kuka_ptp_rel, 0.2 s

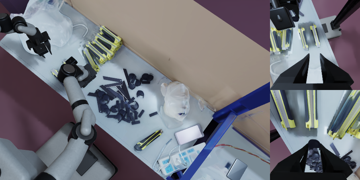R joints -55 -16 -77 -60 3 67 -52, 422 148 52, 0 0 -100, 100 -1 0, 34. L joints -33 81 -40 -90 15 -28 -77, 371 351 130, -13 -48 -87, -97 26 0, 31. Camera 318 -282 1368, 17 17 -97, 71 -71 0

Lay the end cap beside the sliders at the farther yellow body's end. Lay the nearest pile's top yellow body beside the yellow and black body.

R: PTP_REL {A1 0.42, A2 -0.88, A3 -0.06, A4 1.14, A5 -0.37, A6 -0.29, A7 -0.04}
R: GRIP(0.0)
L: GRIP(29.1)
